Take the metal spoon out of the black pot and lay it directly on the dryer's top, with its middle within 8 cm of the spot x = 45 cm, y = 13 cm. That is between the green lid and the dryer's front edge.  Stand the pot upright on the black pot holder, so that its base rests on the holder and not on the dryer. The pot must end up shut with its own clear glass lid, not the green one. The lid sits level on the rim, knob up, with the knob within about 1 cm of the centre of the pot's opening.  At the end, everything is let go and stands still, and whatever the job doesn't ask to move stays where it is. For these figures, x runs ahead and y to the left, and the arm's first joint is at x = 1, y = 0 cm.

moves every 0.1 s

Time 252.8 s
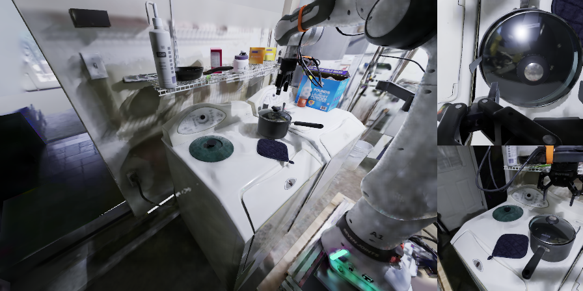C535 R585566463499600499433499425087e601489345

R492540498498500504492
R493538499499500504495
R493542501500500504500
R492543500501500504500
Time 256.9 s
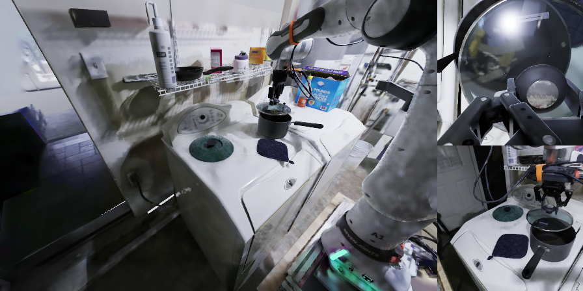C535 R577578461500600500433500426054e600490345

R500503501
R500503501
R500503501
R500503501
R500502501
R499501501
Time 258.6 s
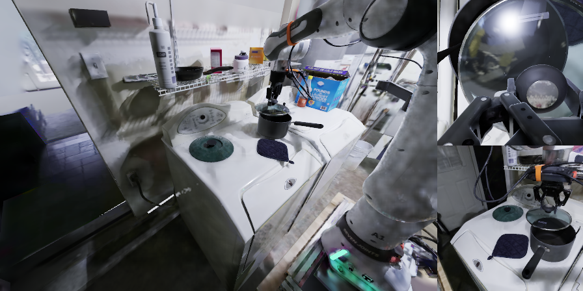C535 R574578461500600500434500425054e598490346

R459501500
R457501500
R456501500
R454500500499500500490
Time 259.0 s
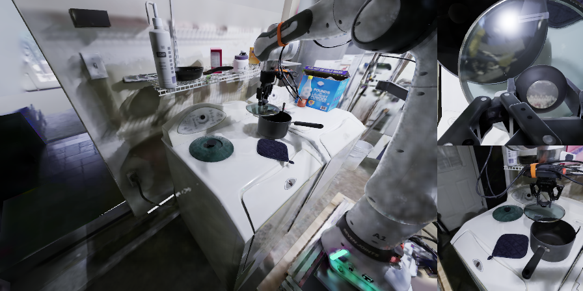C535 R560579461500600501435501424054e595492347

R465500499
R464500498
R463500498
R458500497498500499490
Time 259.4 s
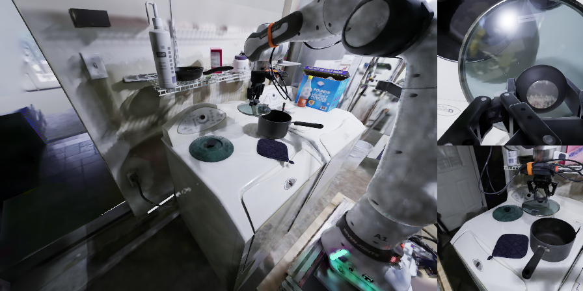C535 R548579461499600501435501424054e591494349

R468500498
R468509498
R469518498
R475519498
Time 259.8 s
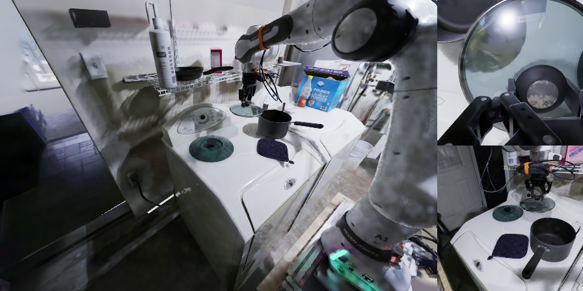C535 R538581460500600501436500423054e587497352

R480529499
R485537500
R489541502
R493546501
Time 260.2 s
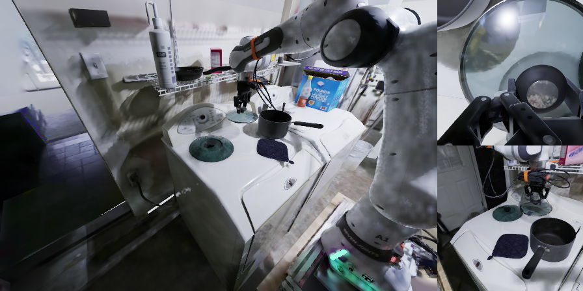C535 R533592461501600500436500423054e584500355

R495549499
R497548497
R498536496
R499530495
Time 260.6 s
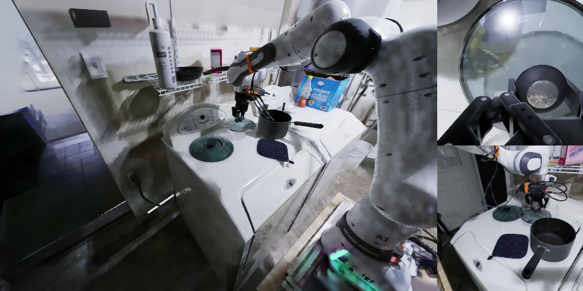C535 R532605461501600500436500423054e582504358

R500525495
R500522495
R500521494
R500518494
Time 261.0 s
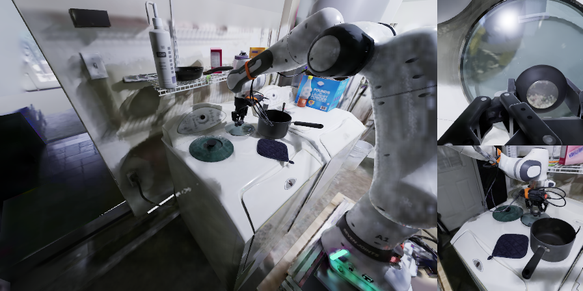C535 R532611461501600500436501423054e581506360

R500515494
R500512495
R501511495
R501511495
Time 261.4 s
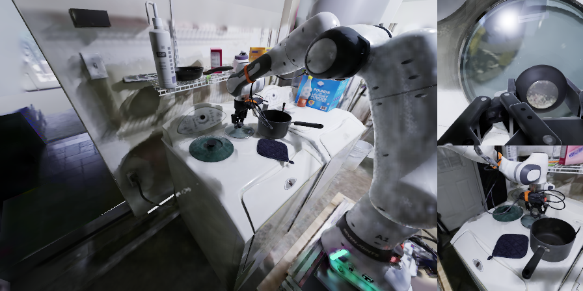C535 R532615461501600500436501423054e581507361

R501509494
R501508494
R501507494
R501505494
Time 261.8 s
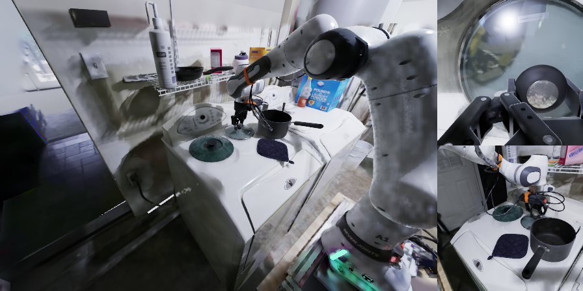C535 R532617461501600500436501423054e580508361

R501504494
R501504494500500501518
R501504494500500501518
R501504494499500501518
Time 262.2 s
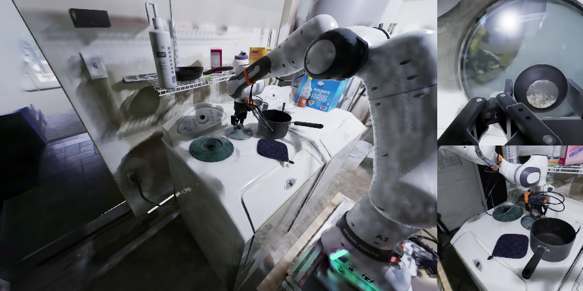C535 R532617462501600501436501423061e581508361

R502503493499501501511
R503502494
R502500496
R501499497
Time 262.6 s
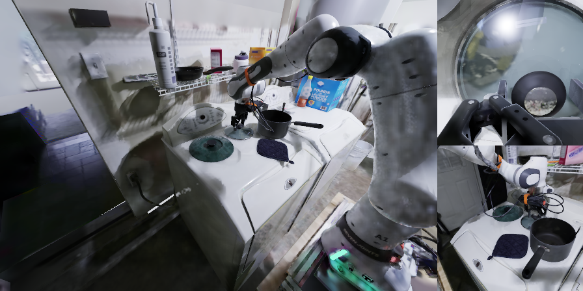C535 R532619460500600500436500423072e581507361

R500499499
hold
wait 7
R500494501
R500487501
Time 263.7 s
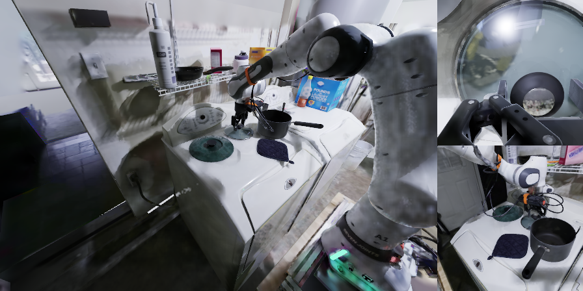C535 R532618460500600500436500424072e582506360

R507472502501499501500
R513459503502499503500
R528449504504499506495
R541444502506498508495
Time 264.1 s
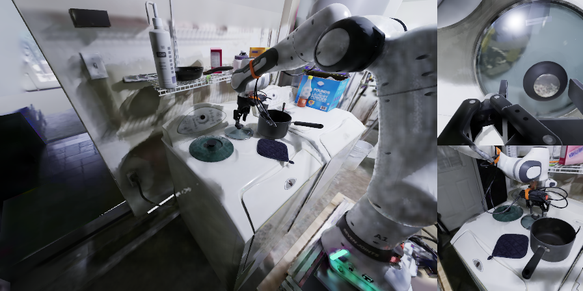C535 R536608464497600505435501424069e586502358

R552445500507498511493
R557448499509497514500
R559451497510497515492
R559453497511497515500
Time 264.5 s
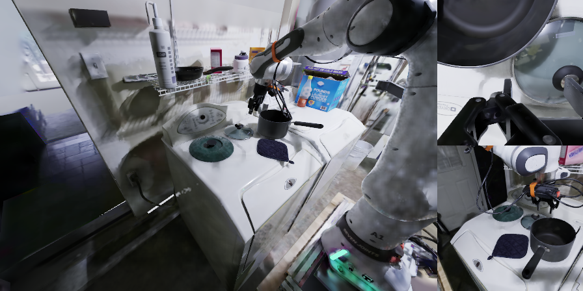C535 R554592468484598514435500424061e596493349

R552461496510497513493
R545468496509496511500
R539474497508496510500
R523484497506497507500
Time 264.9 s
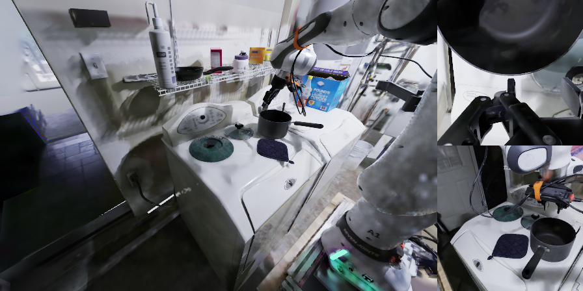C535 R570582468474594522435500424055e603487341

R525489500506497507500
R528491502506497507500
R536492504507497508500
R530493503506497506500
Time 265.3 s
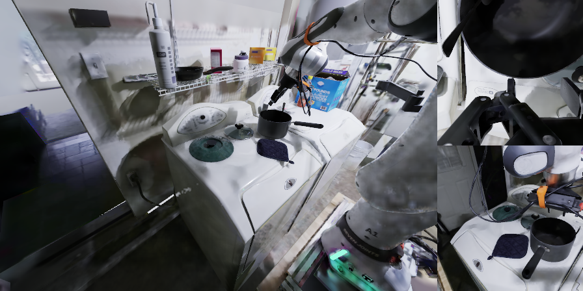C535 R579580470467591527436499423055e606486339

R533493504506497506492
R533494505507497507492
R537494506507497508494
R531495505506498506500
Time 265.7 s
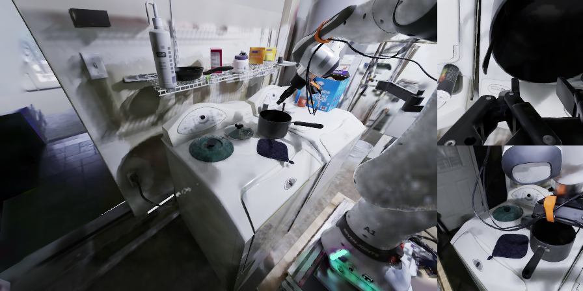C535 R589579471462587531436499423047e609486339

R528495505505498505500
R521495504505497505500
R518495504505496505500
R516496503504496505500
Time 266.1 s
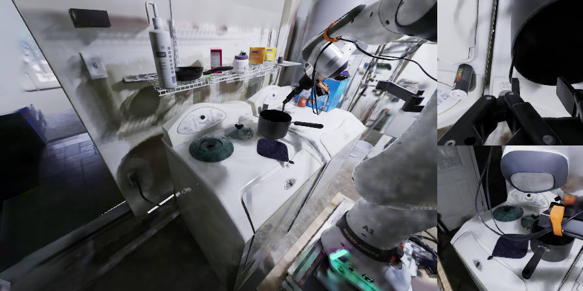C535 R599578473459584535436501424047e611486339

R514497503503497505500
R510497503502497504500
R507498503502496504500
R505498503502496504500
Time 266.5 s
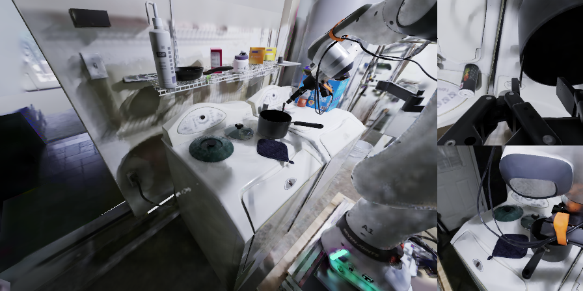C535 R603578473457582537435501424047e612486339

R505498504502496504500
R506498505502496503500
R505498505501496503500
R502498505501497503500
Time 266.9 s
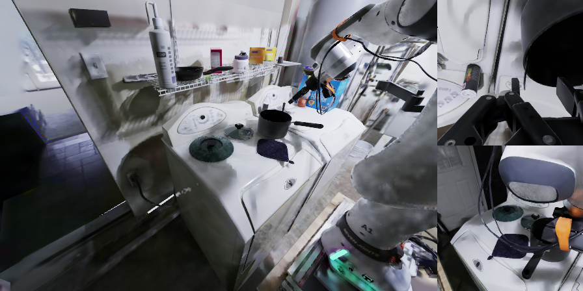C535 R606578473456581538436500423047e613486339

R500497505501497503500
R498497506501497503500
R497497506501496502500
R497497506501496502500
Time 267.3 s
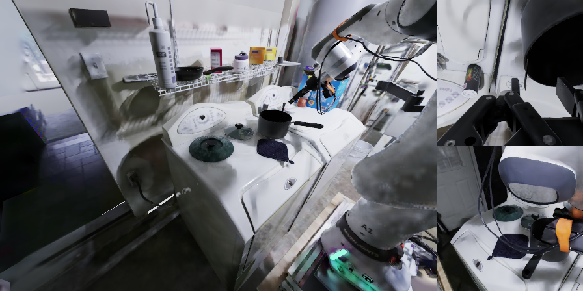C535 R606578473455581538436500423047e613486339

R497497506501496502500
R499498506501497502500
R500499505
R500500503
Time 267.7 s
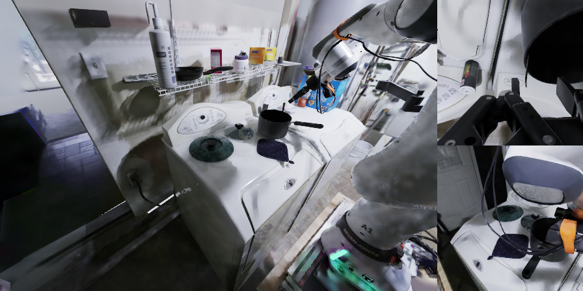C535 R606578474453580537438500422047e613486340

R499500502
hold
hold
hold
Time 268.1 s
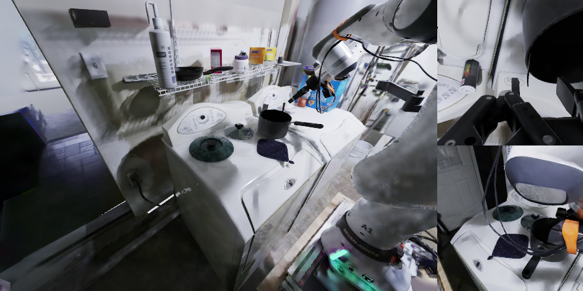C535 R606578475452580537438500421047e613487341

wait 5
R499502500499500502500
R497505502498500504500
R493511507496500509500
R491518513495499513500
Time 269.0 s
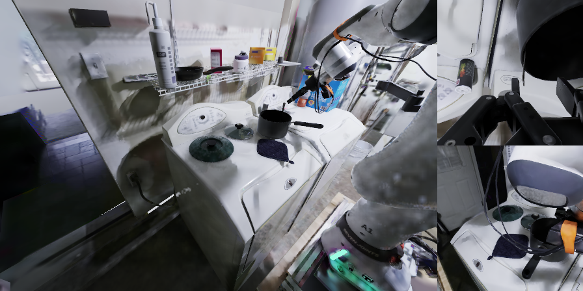C535 R603578475448578535438494422047e614488343

R490524517495498513500
R490528519495498512500
R490528518497498508500
R488526516498499505500
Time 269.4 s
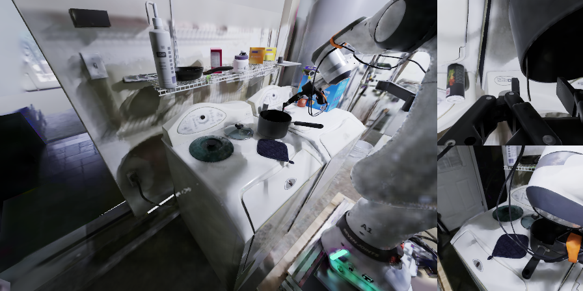C535 R600586478439573531440484422047e615492350

R489519512
R491513509
R496506507
R500502506
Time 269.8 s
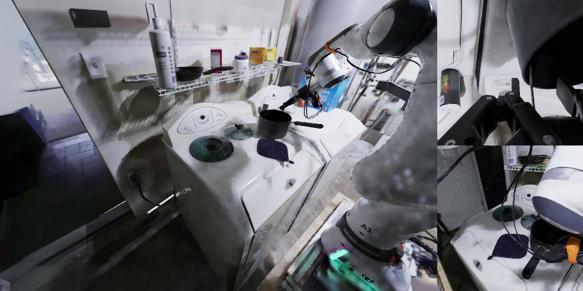C535 R597590479438572529441481421047e614494354

R501501505502500500460
R502501504502500500460
R502502504501500500460
R502502503501500500467
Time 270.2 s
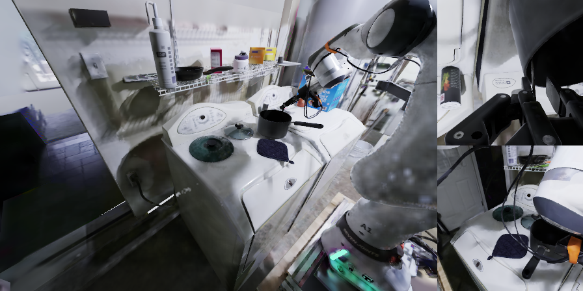C535 R597590480437572530442482421019e615495354

R501502503500500499476
R500501502500500499486
R500501501500500499495
hold
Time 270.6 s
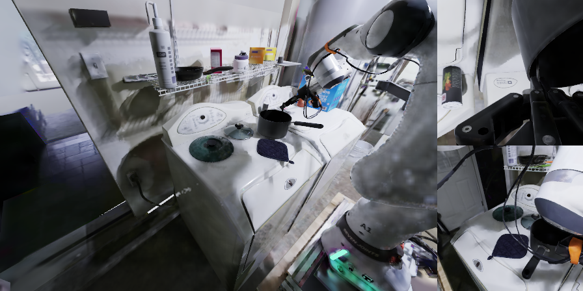C535 R597591481437572530441482421004e615495355

hold
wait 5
R499495497
R498490496
R494475492
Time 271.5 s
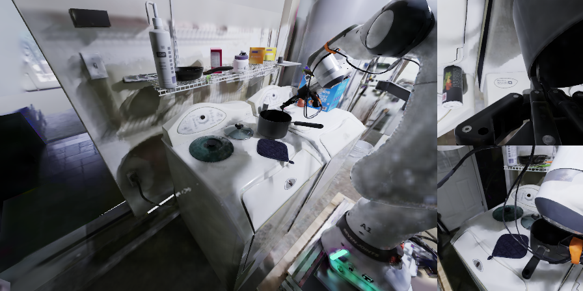C535 R597590481438572530442483421003e615495354

R490460487
R484443481
R479432474
R476430468497500498497
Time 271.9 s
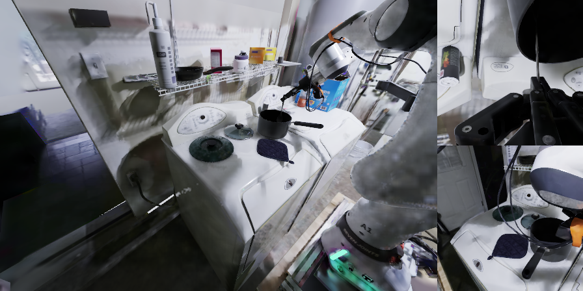C535 R595578481439572532441485420003e614491350

R476432464497500495497
R480448466496500494497
R483462469496500494497
R490481475496500496497
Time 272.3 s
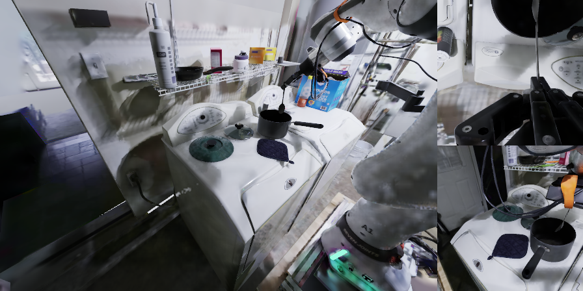C535 R589559475444577532441489420003e612486338

R495494481496500499497
R498501485496501500497
R498503486496501501497
R498502487497501501497
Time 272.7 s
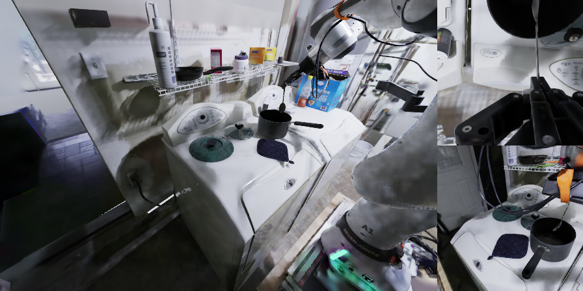C535 R589558474446578531440490420003e612485336

R498501488497500501497
R498499489
R499498492
R500498495
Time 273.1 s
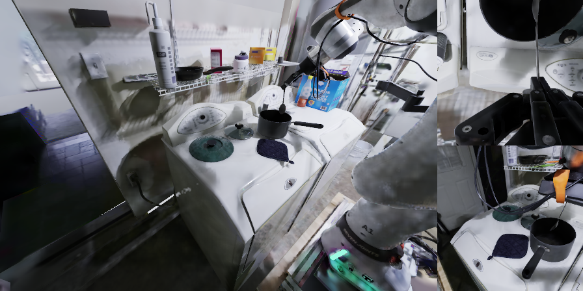C535 R588558471445578529440488421003e612484335

R500499497
hold
hold
hold
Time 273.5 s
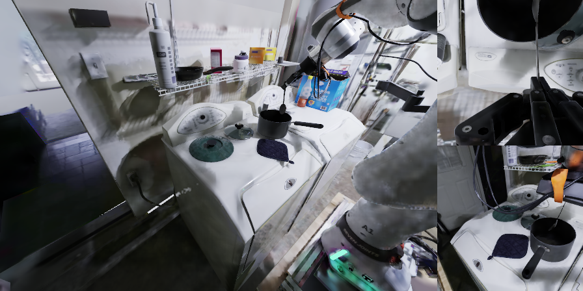C535 R588558470445578529440487421003e612484334

hold
R500500502
R501500502
R501500502
R500500502
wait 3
R500500502
hold
R500500502
R500500502
R496501498500500498497
R491502493500500497497
R481503483499500493497
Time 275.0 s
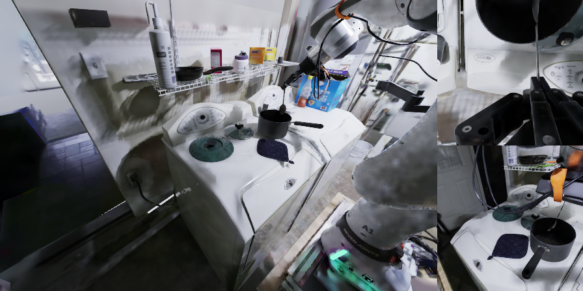C535 R587558470446579528441488420003e611484334

R473503474499500490497
R474502473500501491497
R472501468501501490497
R473503464501501489497
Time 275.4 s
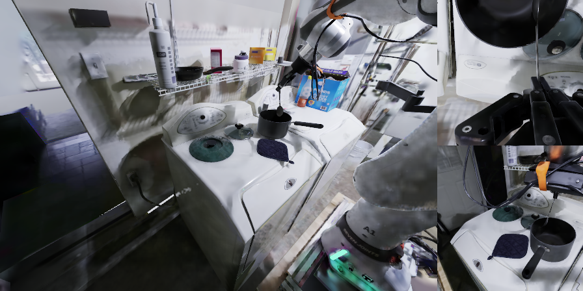C535 R578559463454585525441492420003e609482329

R472504460501501487497
R477504467501501490497
R476504466501501490497
R476504466501501490497
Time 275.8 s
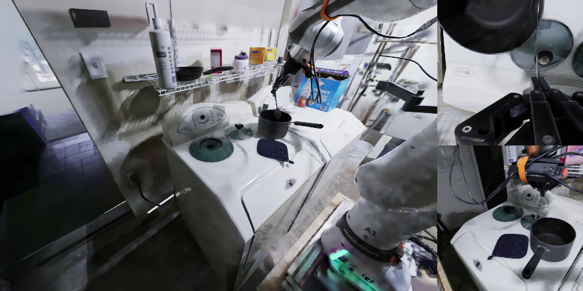C535 R570560454464590523441498419003e608481322

R473505463501501488497
R478504469502501491497
R477504468502501490497
R477505467501501489497
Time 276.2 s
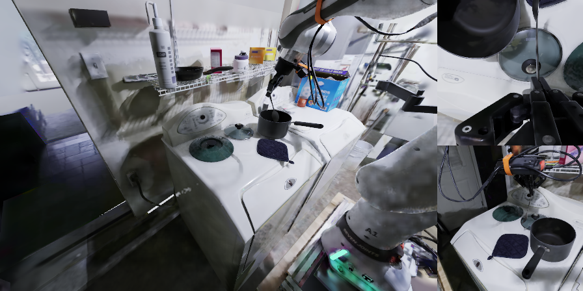C535 R562562446475594523442504419003e607480317

R473505464501501488497
R477504470501501491497
R477506468501500491497
R478508466500500489497
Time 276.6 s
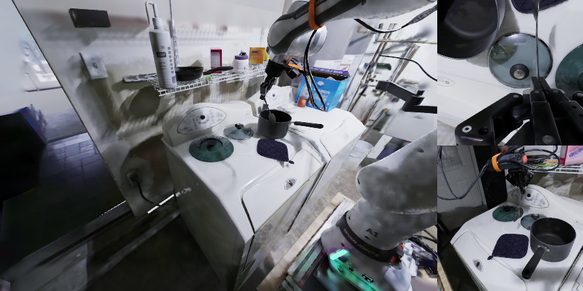C535 R553563438485596523443510419003e605480313

R475510462499500488497
R480508468499500490497
R480510468499500490497
R481513468499500489497
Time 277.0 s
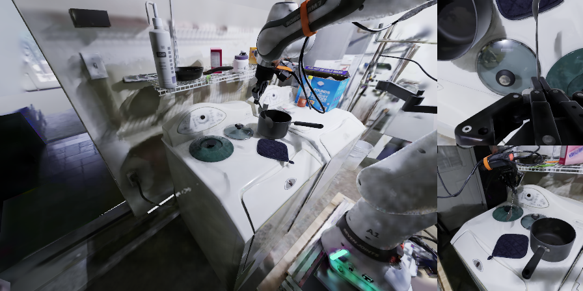C535 R545566430495597522445516418003e603480311

R478516465499500488497
R482514471499500491497
R480517471499500490497
R480520472498500489497
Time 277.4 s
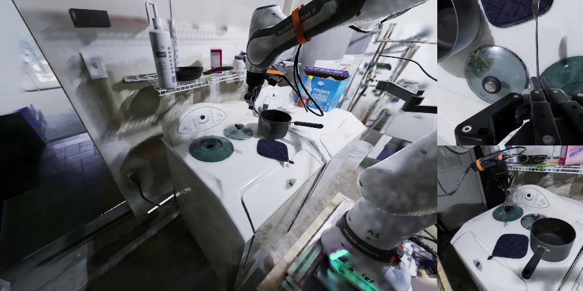C535 R539569422504597522447521418003e602480310

R476524470498500488497
R479520476498500491497
R476520476498499491497
R476519476498499490497
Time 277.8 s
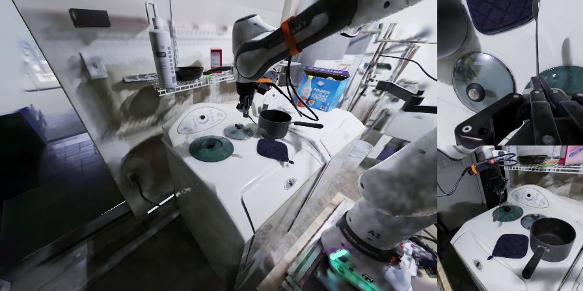C535 R533575414514597521449525418003e600480312

R472521473497499488497
R475517478498500491497
R474518478497500491497
R473519477497500490497
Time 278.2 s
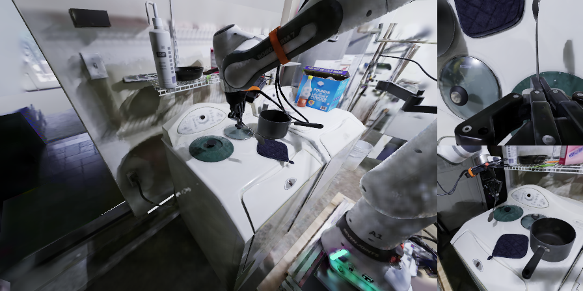C535 R526580406524595520453530417003e596481317

R471522474497500488497
R474518478497500491497
R472519477497500490497
R472520477497500490497
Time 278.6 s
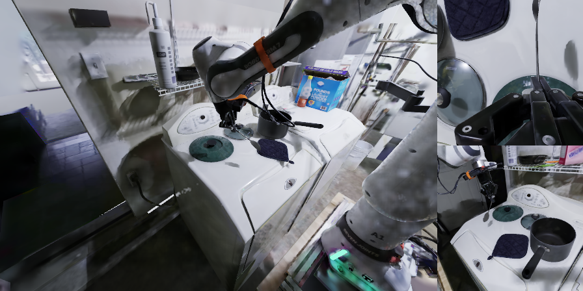C535 R518586398535592519457534416003e590484326

R469522473497499488497
R473519478497499491497
R473522477497500490497
R473524478497500490497
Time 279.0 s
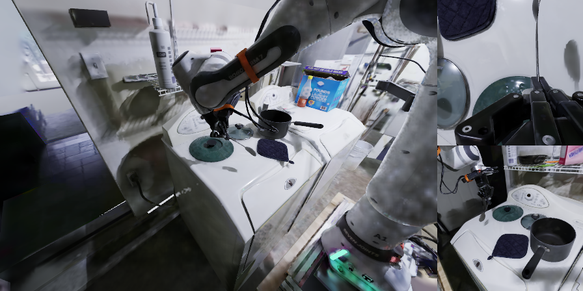C535 R511592391544588519462538416003e583489333

R471528475497500488497
R476523480497500491497
R477527480496500491497
R479530482496500490497
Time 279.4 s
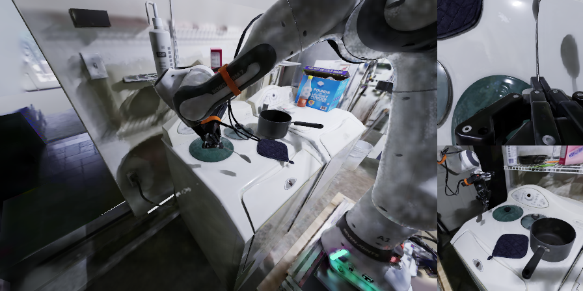C535 R505599385552584519465540415003e575495339

R479533481497500489497
R482527485497500492497
R484527487497500493497
R488523490497500494497
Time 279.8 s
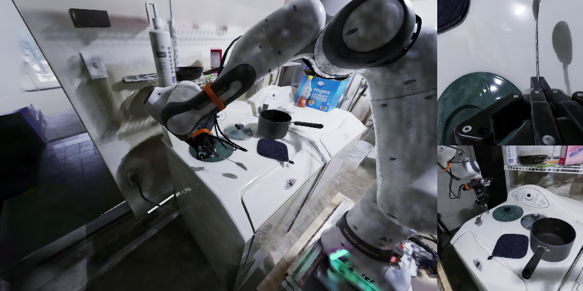C535 R500608380559579517470542414003e565504344

R490521492498500494497
R491519492498500495497
R492514493498500496497
R494512494498500497497
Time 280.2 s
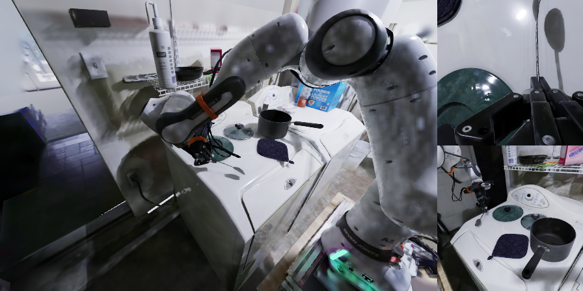C535 R498614379562577517471542414003e561509346

R496509495
R497508495
R498508495
R498507495499500498497
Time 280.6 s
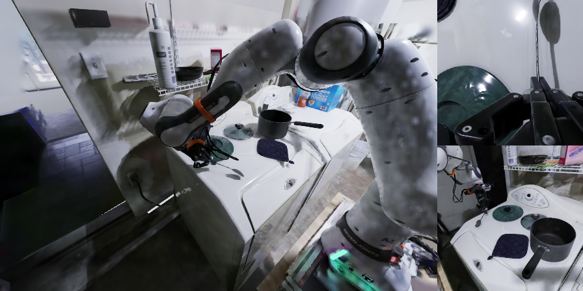C535 R498617379563576516471542414003e559511347

R498507495
R498507496
R499505496
R499503496
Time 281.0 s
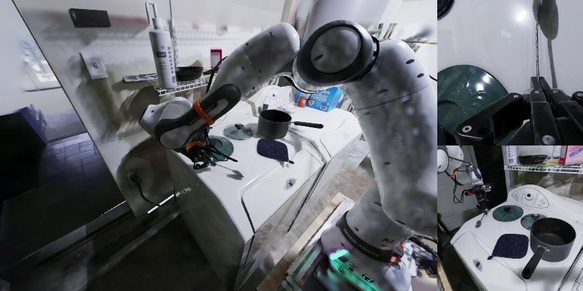C535 R497618379564575517472543414003e558512347

R499503496499500499525
R499502496499500499525
R499502496499500499522
R499501496499500499513
